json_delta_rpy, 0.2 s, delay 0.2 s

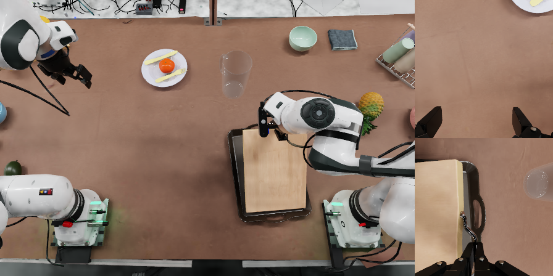R 280 -216 209, 36 3 -93, 93 8 36, 6. L 379 471 317, 0 0 -100, -16 -99 0, 89. Camera -89 14 1026, 36 2 -93, 0 -100 -2

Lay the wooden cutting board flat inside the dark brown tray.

{"right": {"position": {"x": 8.3, "y": 0.1, "z": -18.0}, "rotation": {"roll": -0.2, "pitch": 2.5, "yaw": 0.2}, "grip": 0.00}}
